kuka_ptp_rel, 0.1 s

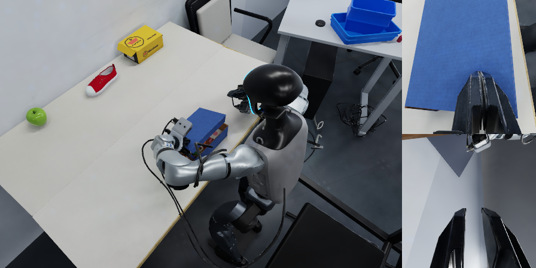R joints -25 -62 35 22 -83 3 -92, 247 -161 163, 21 91 36, -87 1 49, 16. L joints -118 82 -131 -12 -67 -7 -42, 250 98 129, 1 -72 -70, -100 -1 0, 0. Camera -145 516 958, 37 -46 -81, -78 -63 0

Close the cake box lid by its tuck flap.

R: GRIP(16.3)
L: PTP_REL {A1 1.93, A2 0.02, A3 1.14, A4 0.19, A5 0.85, A6 -0.32, A7 0.44}
